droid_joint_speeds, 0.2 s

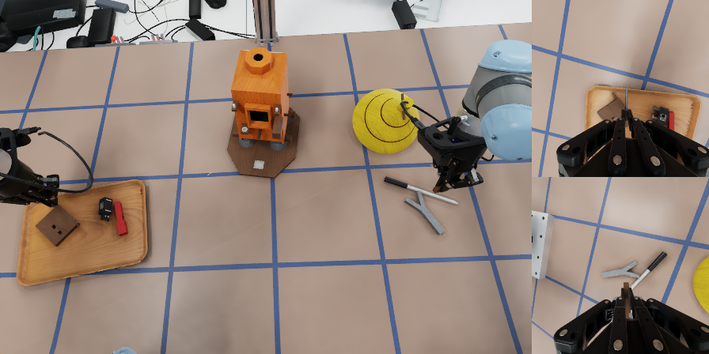R joints 74 -75 113 -114 -94 -123, 462 -387 78, -28 1 -96, 92 29 -27, 10. L joints -57 -101 -122 -46 89 18, 468 519 75, 0 0 -100, 25 -97 0, 9. Camera 166 -19 798, 42 4 -91, -3 -100 -5

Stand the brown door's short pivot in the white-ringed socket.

[0.00, 0.00, 0.00, 0.00, 0.00, 0.00, 1.00, -0.06, -0.14, 0.14, 0.00, 0.00, -0.06, 1.00]
